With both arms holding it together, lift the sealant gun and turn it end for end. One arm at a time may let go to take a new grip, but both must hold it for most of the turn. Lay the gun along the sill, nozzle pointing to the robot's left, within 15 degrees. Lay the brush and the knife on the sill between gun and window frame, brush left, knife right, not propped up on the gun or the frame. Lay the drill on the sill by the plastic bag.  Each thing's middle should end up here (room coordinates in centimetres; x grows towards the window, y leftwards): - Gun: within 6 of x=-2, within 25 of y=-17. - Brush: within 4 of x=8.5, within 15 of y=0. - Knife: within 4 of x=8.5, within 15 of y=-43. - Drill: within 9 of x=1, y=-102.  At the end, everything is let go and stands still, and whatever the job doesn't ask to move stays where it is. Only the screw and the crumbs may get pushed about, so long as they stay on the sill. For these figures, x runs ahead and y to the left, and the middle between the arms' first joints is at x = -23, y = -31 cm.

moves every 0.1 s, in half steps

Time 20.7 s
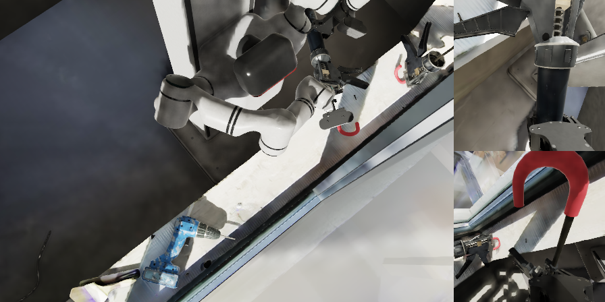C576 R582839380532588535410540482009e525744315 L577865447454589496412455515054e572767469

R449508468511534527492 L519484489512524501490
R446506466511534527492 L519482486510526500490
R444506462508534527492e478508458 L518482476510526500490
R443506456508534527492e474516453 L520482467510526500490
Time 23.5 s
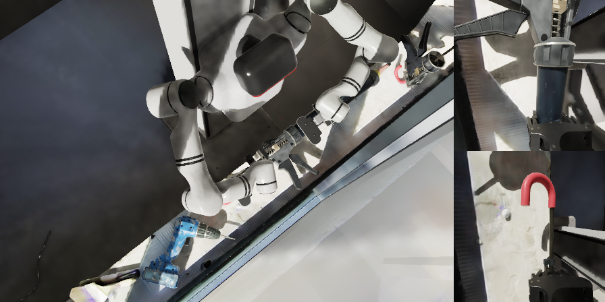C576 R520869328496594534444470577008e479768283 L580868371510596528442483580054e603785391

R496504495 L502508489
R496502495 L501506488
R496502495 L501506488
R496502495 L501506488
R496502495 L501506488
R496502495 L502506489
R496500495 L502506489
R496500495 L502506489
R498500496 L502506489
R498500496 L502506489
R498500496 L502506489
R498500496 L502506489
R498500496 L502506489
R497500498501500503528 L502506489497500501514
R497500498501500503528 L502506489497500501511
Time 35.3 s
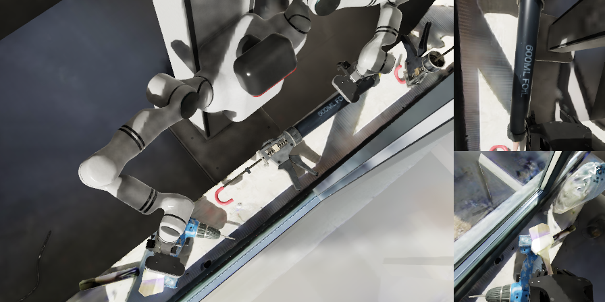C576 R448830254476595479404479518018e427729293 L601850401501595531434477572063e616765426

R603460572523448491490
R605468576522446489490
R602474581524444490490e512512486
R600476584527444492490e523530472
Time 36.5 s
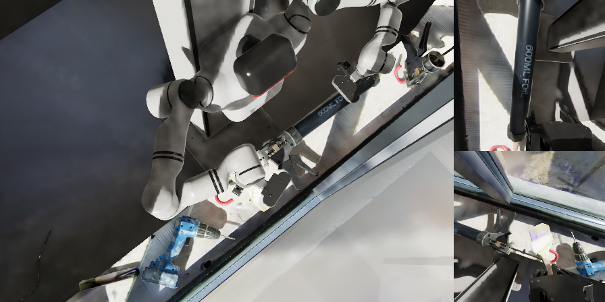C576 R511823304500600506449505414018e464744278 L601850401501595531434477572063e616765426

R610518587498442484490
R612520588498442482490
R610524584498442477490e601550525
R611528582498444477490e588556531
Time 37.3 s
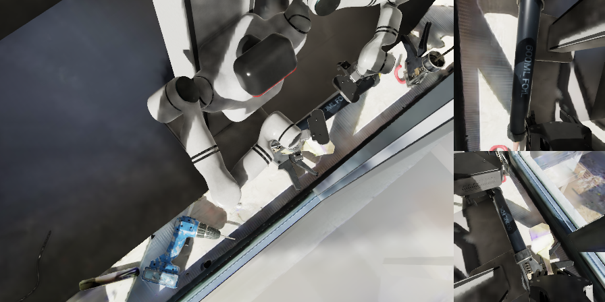C576 R553834331526596511520506402018e495760286 L601850401501595531434477572063e616765426

R608562554506462466490e506582533
R607570546509468465490e491590535
R599582536511478466490
R597584532509480465490
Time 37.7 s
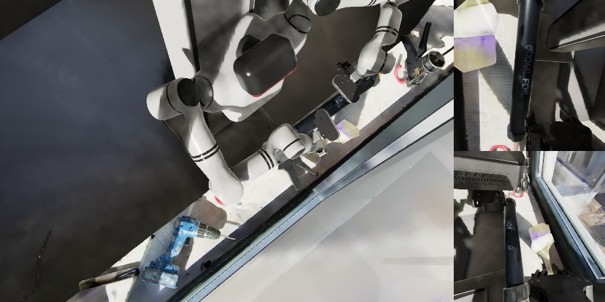C576 R578851340548585524547499411018e495777294 L601850401501595531434477572063e616765426

R586588522510486468490
R580588521512488472490
R553576519510494482490
R534558518510500490490
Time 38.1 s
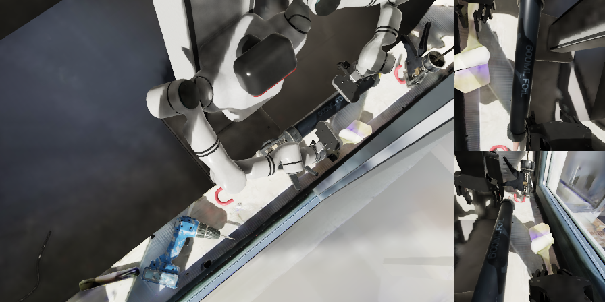C576 R592867341559575532554493416018e496787303 L601850401501595531434477572063e616765426

R517540518506500494490
R508526513506504499490
R505510511
R504506505
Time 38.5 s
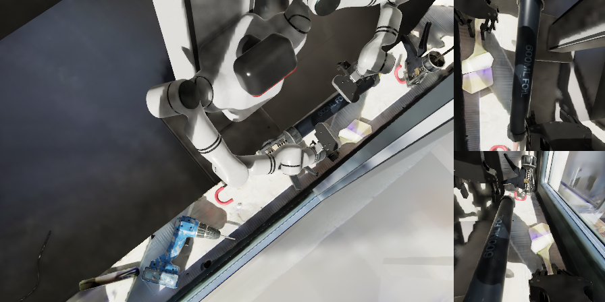C576 R593873343560573533553494416018e497790307 L601850401501595531434477572063e616765426

R503502502503502499516
R501500503502502501516e506492494
R501498503500500500513e506492494
R503496499
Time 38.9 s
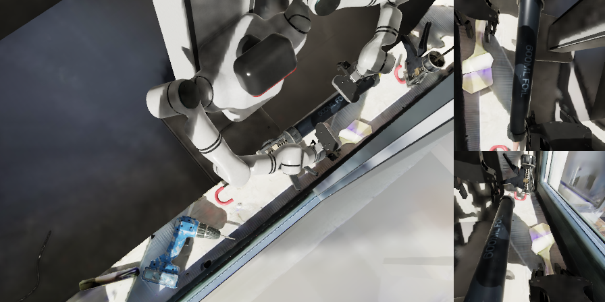C576 R593873344559573533553495415033e498789307 L601850401501595531434477572063e616765426

R503498499
hold
hold
R503496499
R503496499
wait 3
R498492499
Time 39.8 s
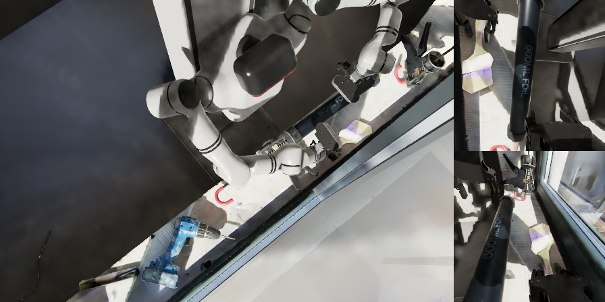C576 R594872343560573533553495415033e498789306 L601850401501595531434477572063e616765426

R497488498
R486472493499500502500
R475456488498502503500
R446438476489510512500
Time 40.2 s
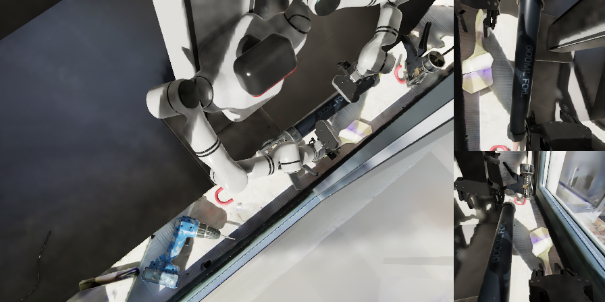C576 R590865343559574532550498413033e496785301 L601850401501595531434477572063e616765426

R421430466484520523500e475456444
R401428450477532530515e482462459
R392434439476540535515
R386454430482550534514
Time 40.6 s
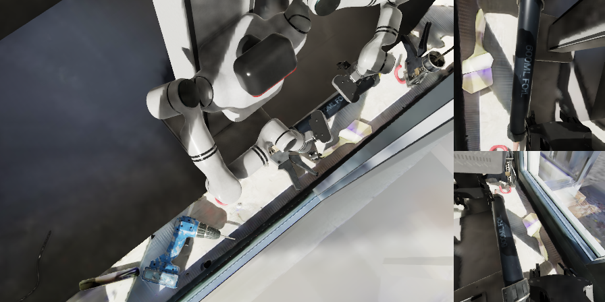C576 R569851335545589510525498403047e493778293 L601850401501595531434477572063e616765426

R389464425486558532506
R394484411488564525500e483514500
R402492409490564518500e469526503
R400508408494568515500
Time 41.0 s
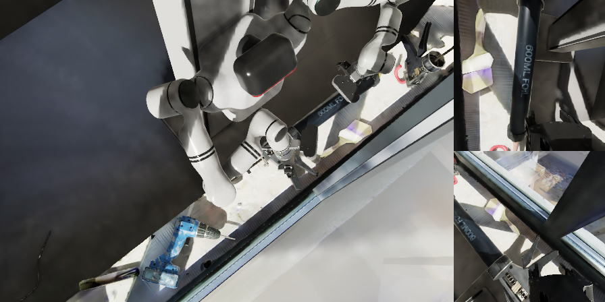C576 R548848318528595486480492402051e489779292 L601850401501595531434477572063e616765426

R405512409495570511500
R404516406492572509500
R403518408492572509500
R395520412491570506500e439530507
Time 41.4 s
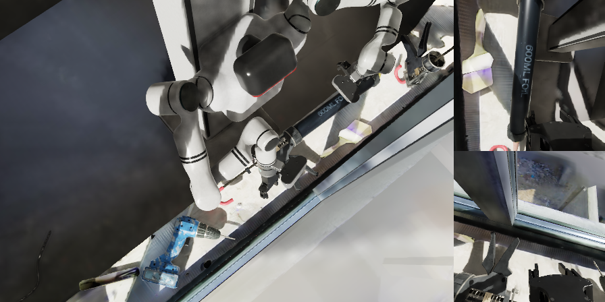C576 R529850299512595471435485425051e480783292 L601850401501595531434477572063e616765426

R390522413491572506500e434530508
R381520422491572506500
R378516423488570504500
R375508425489566502500
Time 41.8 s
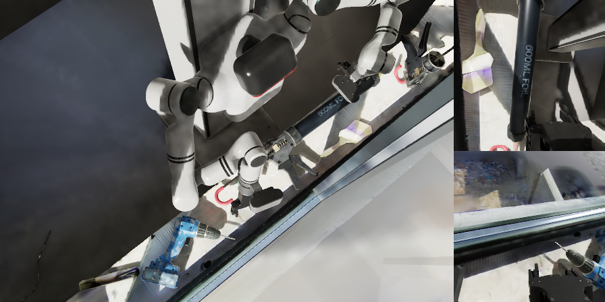C576 R507854284493593463408480467051e466787293 L601850401501595531434477572063e616765426

R373500426490564500500
R372490425489562498500
R372486428488560497500
R372484428488560497500
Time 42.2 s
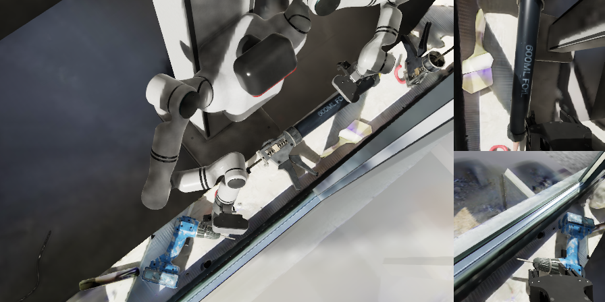C576 R483851269479590462402482511051e449785294 L601850401501595531434477572063e616765426

R374482429489560495500
R370484431489562495500
R368486435487564494500
R366490441487564494500
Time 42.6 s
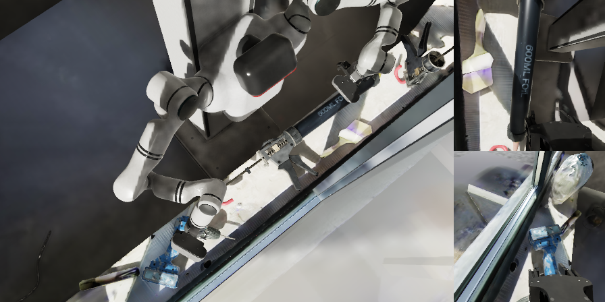C576 R458848254468588466416490553051e436780297 L601850401501595531434477572063e616765426

R367494444489564495500
R368500449488564497500
R373502453488564497500
R391506465489556498500e498504503
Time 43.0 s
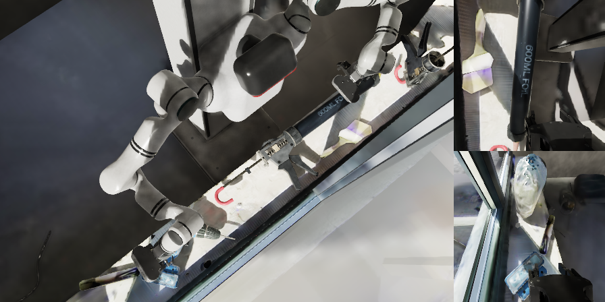C576 R433848244457587475447498585051e430778299 L601850401501595531434477572063e616765426

R411508471491546499500e506506499
R444512486496530499500
R466506489497520498500
R487504494498508499500
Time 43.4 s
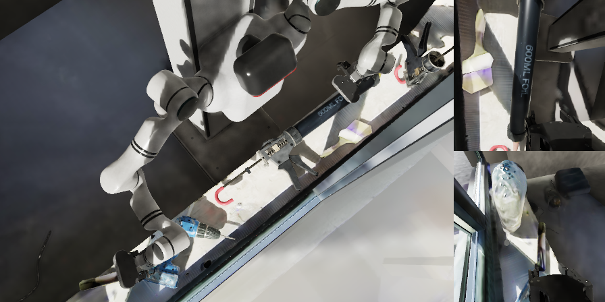C576 R422849240454587481465502594051e431778299 L601850401501595531434477572063e616765426

R494500498
hold
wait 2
R491508499
R482514495
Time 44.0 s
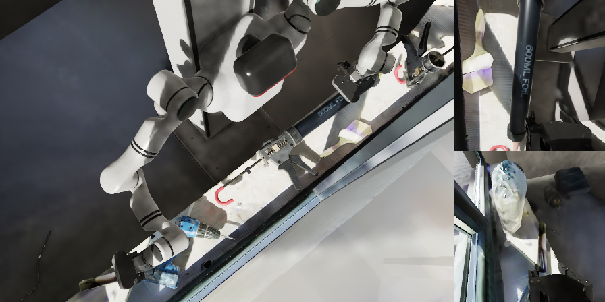C576 R421850239454587481465502594051e431778299 L601850401501595531434477572063e616765426

R458532491
R440546486
R424566485
R418580478
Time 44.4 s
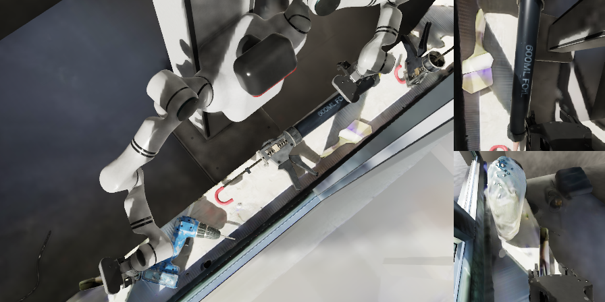C576 R408860236453586481465502594051e431779300 L601850401501595531434477572063e616765426

R436578483
R464566485
R487548491
R493534496
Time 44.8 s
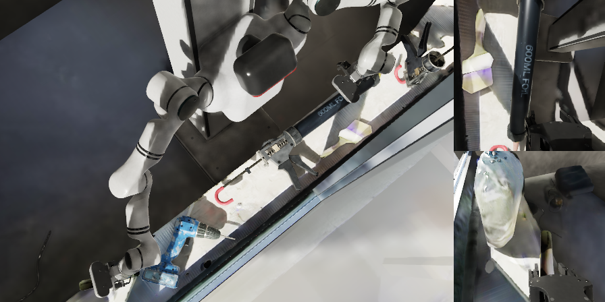C576 R400871233453586481466502594051e437781297 L601850401501595531434477572063e616765426

R499520497
R502512501
R502506501500500500460
R501504503500500500460
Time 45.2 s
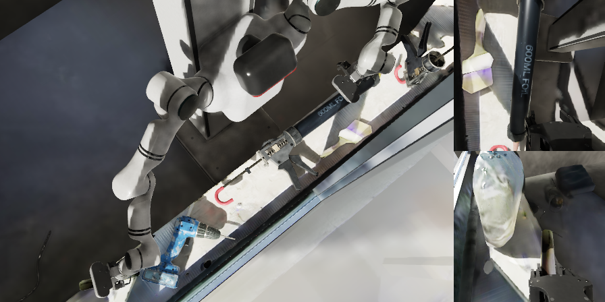C576 R400873233453586481466502594040e438781296 L601850401501595531434477572063e616765426

R502502501500500500461
R501502503503500499468
R498502503502500501468
R501502503500500500468
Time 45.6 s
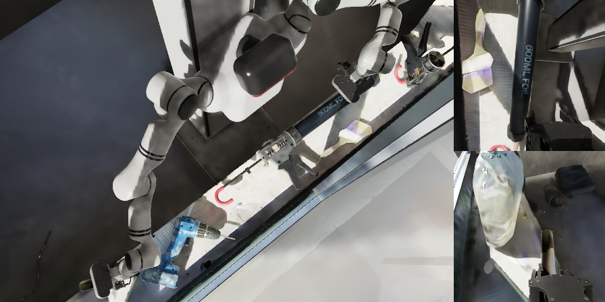C576 R400873232453586481466502594033e439781296 L601850401501595531434477572063e616765426

R501504503
R497504505
R498502506
R501502503
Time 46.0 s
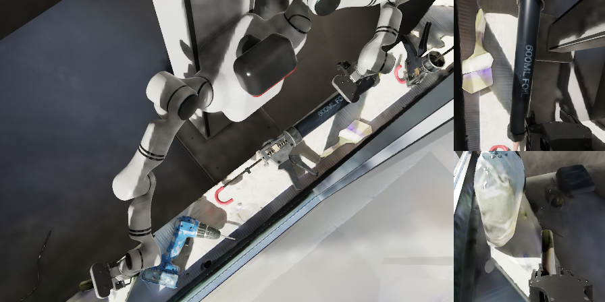C576 R400873233453586481466502594033e439781296 L601850401501595531434477572063e616765426

R498502503
R498502503
hold
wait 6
R501498503
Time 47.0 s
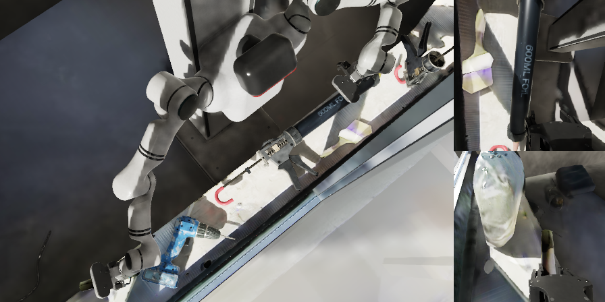C576 R400873233453586481466502594033e438781296 L601850401501595531434477572063e616765426

R501492503
R501472503
R498452503
R488430507503480499490
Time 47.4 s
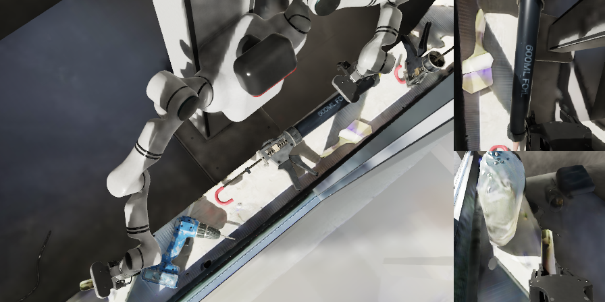C576 R402867233455587480462501592033e433779299 L601850401501595531434477572063e616765426

R482418512505462496490
R503422531507462497490
R537432542508466496490
R582448546509474494490
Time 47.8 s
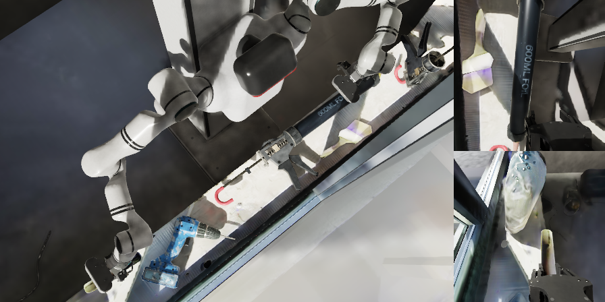C576 R408854240465590475439498579033e420774308 L601850401501595531434477572063e616765426

R597452549508484496490
R617460548506488494490e512514493
R615462548508492496490e527522482
R624468545506496494490
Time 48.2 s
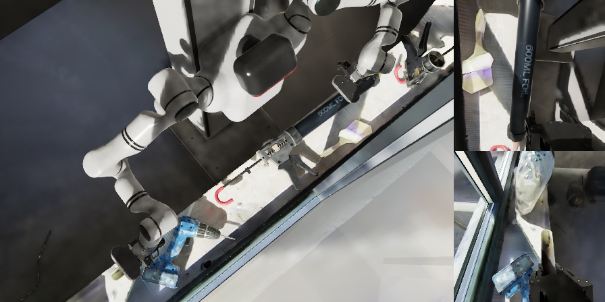C576 R431846250469592478434496575033e422775307 L601850401501595531434477572063e616765426

R626468542504496493490
R628474546506496494490
R627478547506496494490
R631486550503496495490
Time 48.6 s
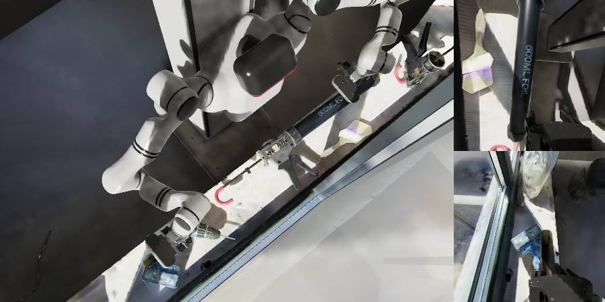C576 R456841260473594481434496575033e435780298 L601850401501595531434477572063e616765426

R627494552
R626506556e596520466
R626516561497494501490e602518475
R623518561494492501490
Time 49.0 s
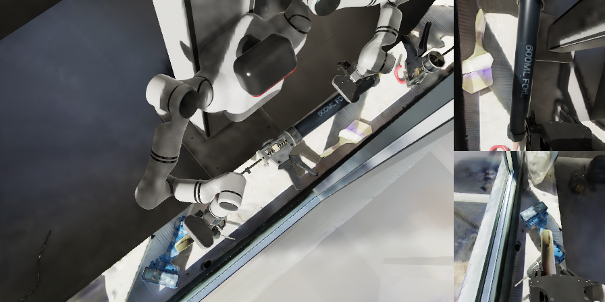C576 R480843272473594480433496574033e454784293 L601850401501595531434477572063e616765426

R623518564494494501490
R622522563492494502490e621504500
R623524561489492502490
R621540553485492504490
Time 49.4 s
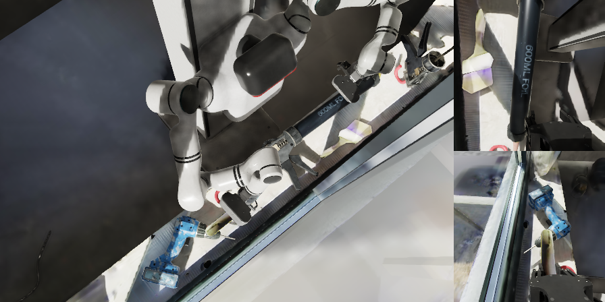C576 R503849284470592473431500573033e478787294 L601850401501595531434477572063e616765426

R620556547484494506490
R604574539485496504490e607498553
R591584533486496503490e595492559
R557574519491496503490
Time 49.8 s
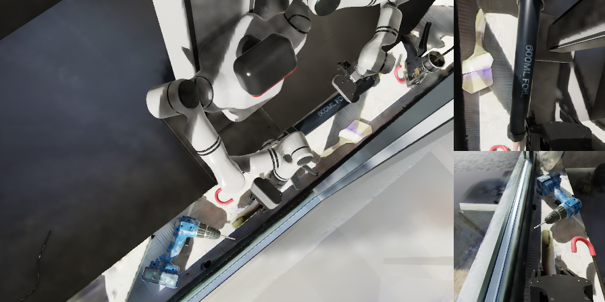C576 R522864290467587463430504571033e498787305 L601850401501595531434477572063e616765426

R536562515
R515542506
R511528505
R504514501
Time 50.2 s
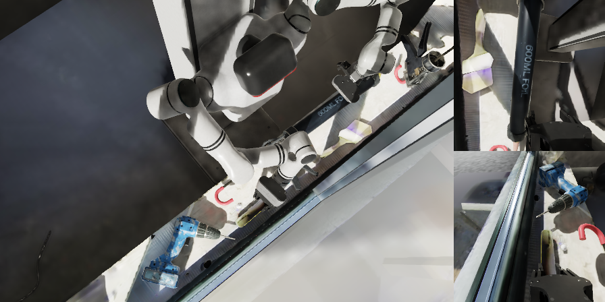C576 R525872292467587462430504571033e502788310 L601850401501595531434477572063e616765426

R504508501e510486492
R501502498498500499515e510484490
R503498495498500499515
R502498497498500499514
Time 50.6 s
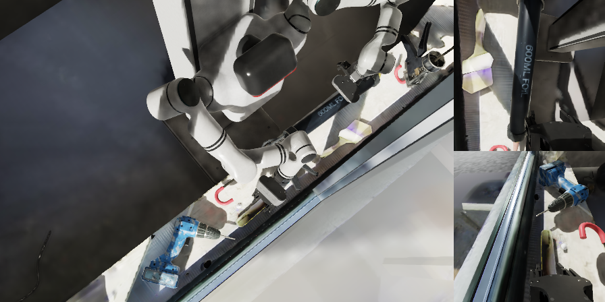C576 R525873292467586461429505571045e503787309 L601850401501595531434477572063e616765426

hold
hold
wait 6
R500494500
R502488501
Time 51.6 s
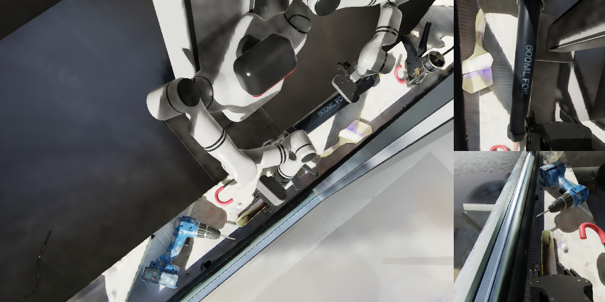C576 R525872292468586461429505570047e503786309 L601850401501595531434477572063e616765426

R501470503
R502454504503500499500
R473436487508496498500e464470435
R443426471511494495500e431464410
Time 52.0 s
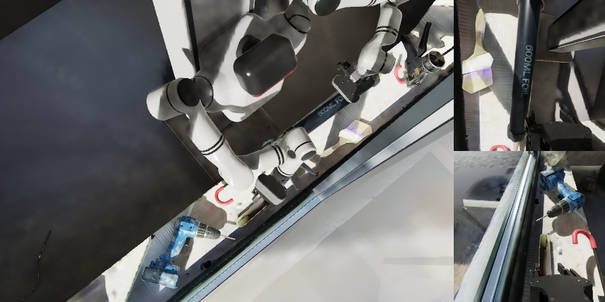C576 R522862292470588464427504569047e498783301 L601850401501595531434477572063e616765426

R404426445513494495512
R390432438518494495512
R376446430517494497513
R373460434514494497507
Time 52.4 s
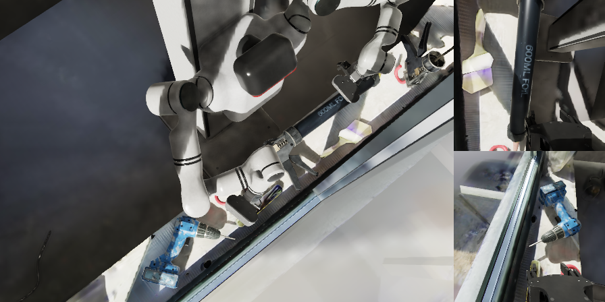C576 R501850281476593473422498563061e472775286 L601850401501595531434477572063e616765426

R368482438511494498500
R367498436508494498500
R363504449503492499500
R363504456497490498500
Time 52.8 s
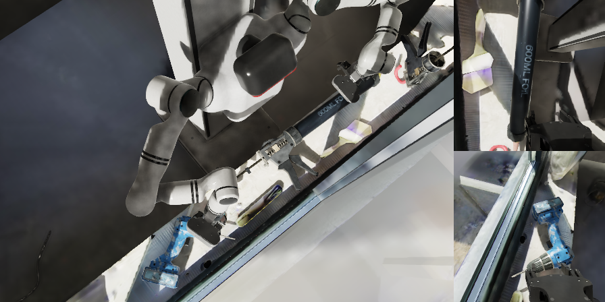C576 R476849270479595476417496556064e442766286 L601850401501595531434477572063e616765426

R382504471494490498500e373464559
R398500479494492498500e396468565
R434502494495494497500
R455500496496498499500
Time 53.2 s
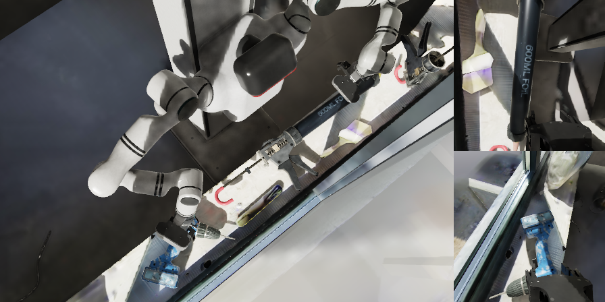C576 R458850267482594471414499551064e423759296 L601850401501595531434477572063e616765426

R485498497
R496498495
R504498498
hold
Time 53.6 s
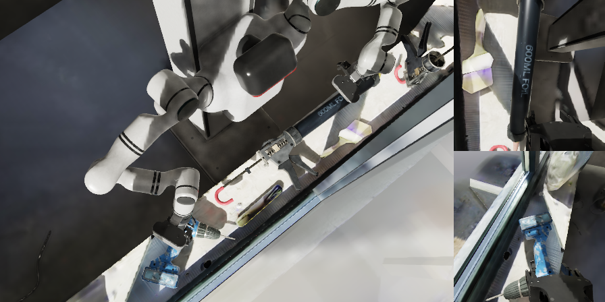C576 R457849267482594471414500551064e421758298 L601850401501595531434477572063e616765426

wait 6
R497506493
R495512487
R483526472
R478540461
